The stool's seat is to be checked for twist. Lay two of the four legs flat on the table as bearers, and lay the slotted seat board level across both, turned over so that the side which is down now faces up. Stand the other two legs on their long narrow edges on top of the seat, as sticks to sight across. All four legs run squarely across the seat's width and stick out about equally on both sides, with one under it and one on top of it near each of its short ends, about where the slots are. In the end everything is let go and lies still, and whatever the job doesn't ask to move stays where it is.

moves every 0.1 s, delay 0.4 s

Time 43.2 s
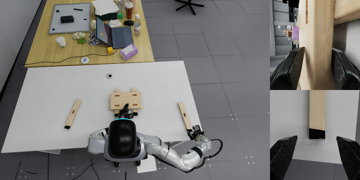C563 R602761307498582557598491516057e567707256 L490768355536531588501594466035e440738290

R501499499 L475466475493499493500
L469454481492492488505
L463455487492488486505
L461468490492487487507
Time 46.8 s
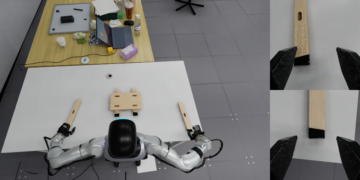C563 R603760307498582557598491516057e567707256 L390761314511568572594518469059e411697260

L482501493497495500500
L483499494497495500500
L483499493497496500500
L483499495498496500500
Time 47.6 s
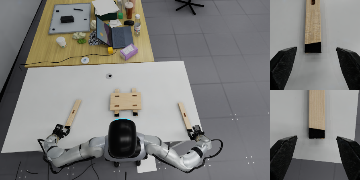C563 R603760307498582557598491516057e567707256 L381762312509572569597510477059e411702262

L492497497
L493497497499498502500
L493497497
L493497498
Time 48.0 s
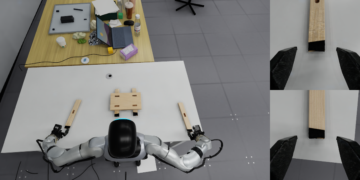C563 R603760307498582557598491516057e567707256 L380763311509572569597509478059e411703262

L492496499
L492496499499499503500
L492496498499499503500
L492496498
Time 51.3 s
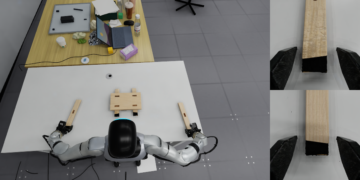C563 R602771313498582557598491516057e567714263 L382772320509572569597508478059e412713269

R498503501499498500460 L492497497499499502460
R498503502499498500460 L492497497499499502460
R498503500499499500460 L493497497499499502460
R498502500499499500466 L492497497499499503466
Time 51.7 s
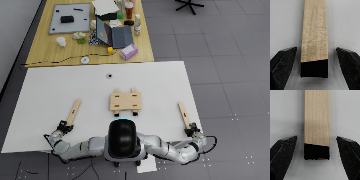C563 R602772314498583556598491516057e567715264 L382773321510572568597508478059e413714270

R498502501500499500466 L492497497499499503466
R498502502500499500466 L492497497499499502466
R498502501 L492497496
R498502501 L492497497
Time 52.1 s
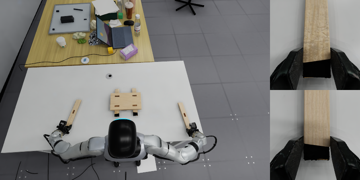C563 R602772314498582557598491516036e567715265 L382774321510572568597508477035e413714271

R498502501 L492497497499498502490
R498502501 L492497497499498502490
R498502501 L493497497
R498502501 L492497496
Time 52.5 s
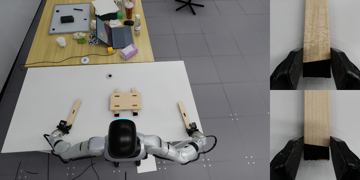C563 R602772314498582557598491516036e567715265 L382774321510573568597508477035e413714271

R498502501 L492497496
R498502500 L492497496499498502490
R498502500 L492497496
R498502500 L492497496
R498501501 L492497496
R498501501 L492497496
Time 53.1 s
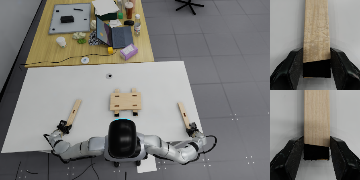C563 R602772314498582557598491517036e567715265 L382774321510573568597508477035e413714271

R498501501 L492498495
L492498495
L492497496
L492497496
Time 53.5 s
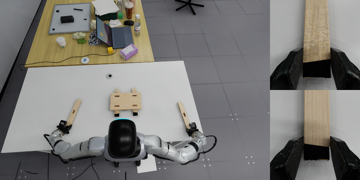C563 R602772314498582557598491517036e567715265 L382774321510573568597508477035e413714271

L492498495
L492497495
L492497496499499502490
L492497496
L491497496499498502490
L492497497500498503490
L493497497
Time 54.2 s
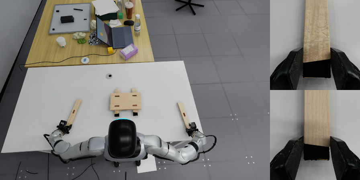C563 R602772314498582557598491517036e567715265 L382774321510573568597508477035e413714271

L492497496
L492497496
L492497496
R491487502499501508490 L500483499498497494490
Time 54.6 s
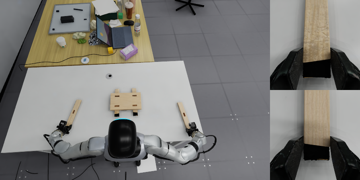C563 R602772314498582557598491517036e567715265 L382774321510573568597509477035e413714270

R482473505499501516490 L509470500497497486490
R474464509499502522490 L518462504497495479490
R474459517502502522490 L522459512499495478490
R469464519502502522490 L525464514500495479490
R465472518501503522490 L529471513500495479490
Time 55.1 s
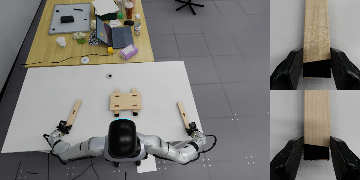C563 R598769314489584553599502516036e568712264 L385769319516575565598498478035e412709269

R474481514501502516490 L520480510500496485490
R473486515501501514490 L520484512500497487490
R469490516501501515490 L523488512500496486490
R469491516501501514490 L523489512500497487490
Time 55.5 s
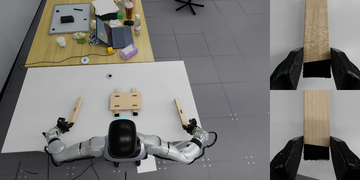C563 R589760317472580552596525513036e569708264 L394761321530571564595475483035e410702268

R467492517501501515490 L525490512500497487490
R464493517501502516490 L527491512499497486490
R467493516501501515490 L525491513500497487490
R466492516501501515490 L526491513500496486490
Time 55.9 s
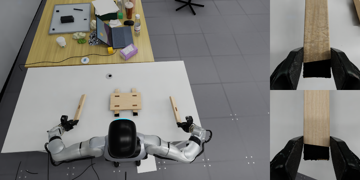C563 R578757321459576551590541511036e570707265 L403758324541565564590458485035e410700268

R464492517501501516490 L528492512499496485490
R466492515501501515490 L526493511499497486490
R466492515500501515490 L526493511499497486490
R464492516500501516490 L528494510498496485490
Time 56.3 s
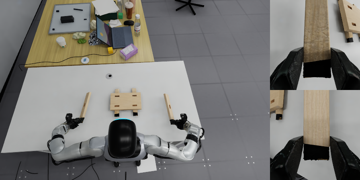C563 R567757325448569551582556508036e569710267 L413757328549559565582444488035e410701268

R466492516501501515490 L526494510499497486490e503518498
R466492515501501515490 L527493511499497486490e504522498
R464491516501501516490 L527492512499497486490
R466490515501500515490 L523491511499498489490
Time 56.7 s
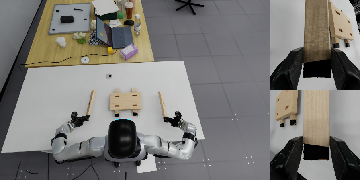C563 R554756329437559551571571505036e568715269 L424756331557550565571430492035e411705268

R466490515501500515490 L526490511499497486490
R464491516501501517490 L529492511499497484490e510525501
R467490515501501516490 L527493510499497485490e512527501
R468490515501501515490 L525492511499497486490
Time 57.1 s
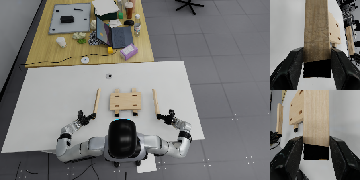C563 R541755334428547551556583502036e564723273 L436755335564539566556417495035e413714268

R465490516501501516490 L525491511499497487490
R467489515502501516490 L525491511500497486490
R467489515501501516490 L527493510499498486490e519526503
R465490517501501516490 L529493511499497485490e524529504
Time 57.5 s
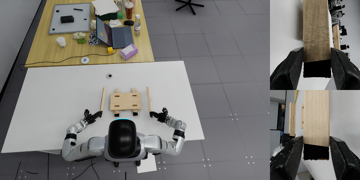C563 R528755338422535551540592499036e558730276 L448754338569528567540408498035e417722269

R467489516502501516490 L525493509499498486490
R473496513502501512490 L517501508499498492490
R477501509502500509490 L517505506499499493490
R480503508502500506490 L516509505499499494490e521516504
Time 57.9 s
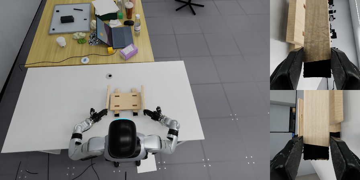C563 R517754342418522552525597497036e553735278 L459753341571516568523403500035e422728270

R484502506502500504490 L512507503500499496490e520514502
R488501505502500503490 L507506502
R491501504503500502490 L501507502
R492501504503499502490 L502507502
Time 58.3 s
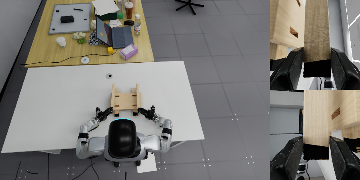C563 R508756344416513553513599496036e547739280 L467755344572510569512401501035e429735272

R492501503503499502490 L503506501
R492501503502499502490 L504505501e508505502
R492500503503500502490 L504505501e509505502
R492501503 L504504501
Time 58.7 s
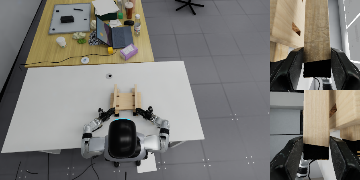C563 R506759344416513553512599496036e545740280 L468758344571510570512401501035e434738273

R494500502 L499502501
R495499502 L500499501
R496498501 L499498502
R496498501 L499498502
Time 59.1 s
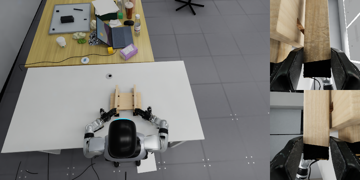C563 R505760345417510554510599497036e544740281 L470760344571510569512401501035e436739273

R496498501 L500498501
R496498501 L500497501
R496498501 L500497501
R496498501 L500497501
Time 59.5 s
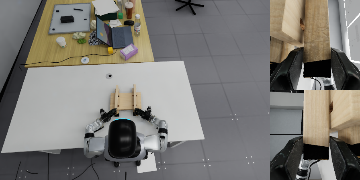C563 R504760345417510554510599498036e544740281 L470761344571509569512401501035e436739273

R496498501 L500497501
R496498501 L500497501
R497498501 L499497501
R497497501 L500497501
R498497501 L500497501
R498498501 L500497501
R498498500 L499498501
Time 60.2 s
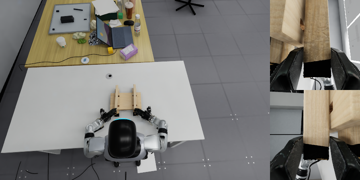C563 R504760345417510554511599498036e544740281 L470761344571510569512401501035e436739274

R499497500 L500498501
R499497500 L500498501
R498497500 L499498501
R499497500 L500498501
R499497500 L500498501
R499498500 L500498501
R499497500 L500498501
R499497500 L500498501
R499497500 L500498500
R499498500 L499498500
R499499500 L500500501
R499501500 L500501500
L499502500
L500502499
R500500501500499499517 L500502500500500500516
R500500501500499499517 L500501500500500500516
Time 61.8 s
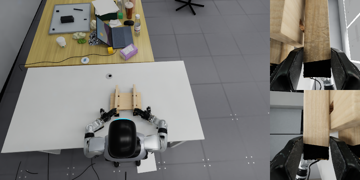C563 R504761345416510554510599498036e544740281 L470760344571509570511401501035e436739274

R500500500500500500513 L500501500500500500514
R500498501
R500498501
R500498501
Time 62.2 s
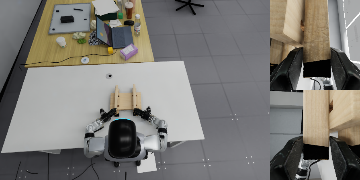C563 R503761345416510553511599497049e544740281 L470760345571508570511401500048e436739274

R500498501
R503497494 L498500492
R506497486 L495500485
R508495481 L492498479
R509493481 L490496480
R512487481 L487492479
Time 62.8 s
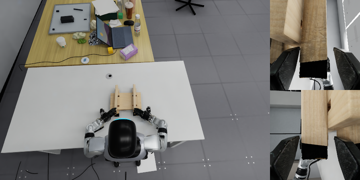C563 R504762344416511553511599497050e544740280 L470761344571508570511401501050e436739272

R516485480 L484488478
R524478481 L477481478
R529472482 L472474480
R533468483502500502520 L469471481501500499520
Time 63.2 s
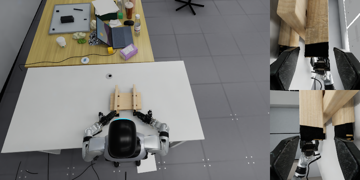C563 R507762337416512553512599496050e547739274 L467761336571509570512401501050e434737266

R533466483503500502520 L468469481501500498520
R521476490503501502511 L479478488501499498511e494491490
R510485497502501502500 L489487495e500498495
R503492501502501502500 L496494499
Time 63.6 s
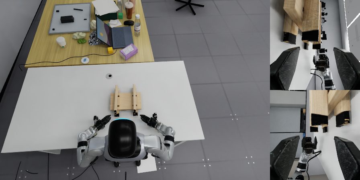C563 R516756330416513553512599496059e551735268 L459755328571510570512401501058e430733260

R503495501 L496499499
R503496501 L497499499
R503496501 L497499499
R503496501 L497500499
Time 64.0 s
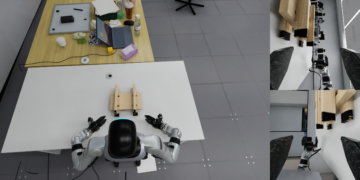C563 R521750327416511552511599497070e555732266 L454750325571507570510401500069e428730257

R503496501 L497500499
R503496501 L497499499
R503496501 L497500499
R503496501 L497500499
R503496501 L497500499
R503496501 L497500499
R503496501 L497500499
R503496501 L497500499
R502498501
R501498500
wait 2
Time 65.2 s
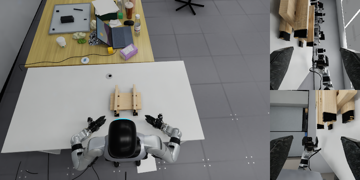C563 R522750327416510553511599498070e555732266 L454749325571507570510401500069e428730257

hold
hold
hold
hold
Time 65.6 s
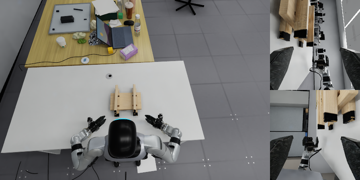C563 R522749327416510553511599498070e555732266 L453749325571508570511401500069e428730257

hold
hold
hold
hold
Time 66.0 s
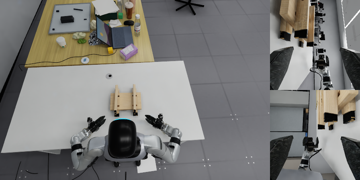C563 R522749327416510553510599498070e555732265 L453749325571508570511401500069e428730256

hold
hold
hold
hold
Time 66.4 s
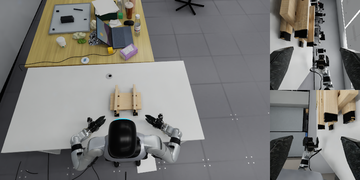C563 R522749327416510553510599498070e555732265 L453749325571508570511401500069e428730256

hold
hold
hold
hold
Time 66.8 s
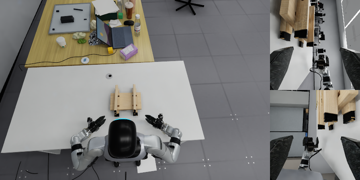C563 R522749327416510553510599498070e555732265 L453749325571508570511401500069e428730256

done
